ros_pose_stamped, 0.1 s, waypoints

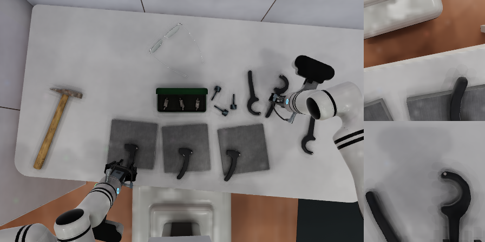R 408 -317 34, 12 -6 -99, -42 -91 1, 31. L 222 162 82, 27 -8 -96, 29 96 0, 28. Camera 303 -5 868, 6 0 -100, -2 -100 0
right_pose: {position: {x: 0.4080, y: -0.3172, z: 0.0338}, orientation: {x: 0.975, y: -0.213, z: 0.068, w: 0.018}}
right_gripper: {position: 0.0308}
left_pose: {position: {x: 0.2216, y: 0.1617, z: 0.0823}, orientation: {x: 0.144, y: 0.979, z: -0.021, w: 0.140}}
left_gripper: {position: 0.0276}

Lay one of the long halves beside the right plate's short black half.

right_pose: {position: {x: 0.4109, y: -0.3151, z: 0.0275}, orientation: {x: 0.975, y: -0.212, z: 0.069, w: 0.015}}
right_gripper: {position: 0.0321}
left_pose: {position: {x: 0.2213, y: 0.1620, z: 0.0823}, orientation: {x: 0.144, y: 0.979, z: -0.021, w: 0.141}}
left_gripper: {position: 0.0290}
